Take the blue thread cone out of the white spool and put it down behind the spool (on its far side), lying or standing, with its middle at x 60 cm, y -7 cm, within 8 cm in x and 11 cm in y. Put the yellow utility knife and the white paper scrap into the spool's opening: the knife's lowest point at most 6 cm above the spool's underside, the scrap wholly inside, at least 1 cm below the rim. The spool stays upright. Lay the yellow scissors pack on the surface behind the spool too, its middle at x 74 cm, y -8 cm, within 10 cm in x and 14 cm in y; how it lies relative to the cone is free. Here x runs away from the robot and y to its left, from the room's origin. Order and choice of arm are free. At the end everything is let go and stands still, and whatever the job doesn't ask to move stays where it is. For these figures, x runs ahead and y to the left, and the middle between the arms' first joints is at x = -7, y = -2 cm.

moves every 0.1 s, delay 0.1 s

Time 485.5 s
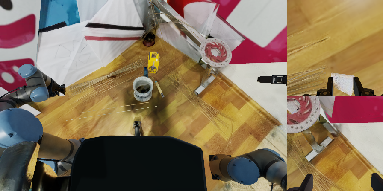C568 R640643327503587549600499497088 L365732350500600500401500485034

L617457496500530500490
L596464488500525500490
L563476488500517500490
L529489493500508500490
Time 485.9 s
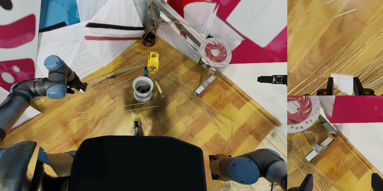C568 R640643327503587549600499497088 L403717349500600499402500520034

L508497498
hold
hold
hold
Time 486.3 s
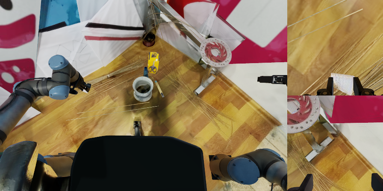C568 R640643327503587549600499497088 L408716348500600499403500524034

L508498505500503500490
L531493516500510500490
L564487530500520500490
L600484537500529500490
L630484534500535500490
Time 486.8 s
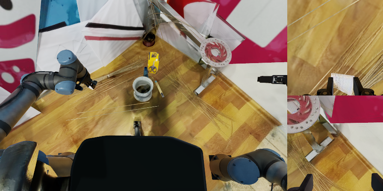C568 R640643327503587549600499497088 L422712355500600500408500539034

L651487521500538500490
L602493508500525500490
L601497495499524500490
L602500485499524500490
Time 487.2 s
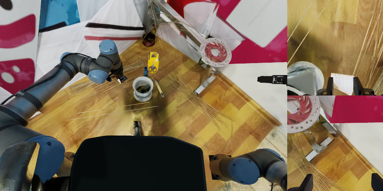C568 R640643327503587549600499497088 L466708362500600500430500571034

L625499478500528500490
L580502479500518500490
L536502489500508500490
L508503497
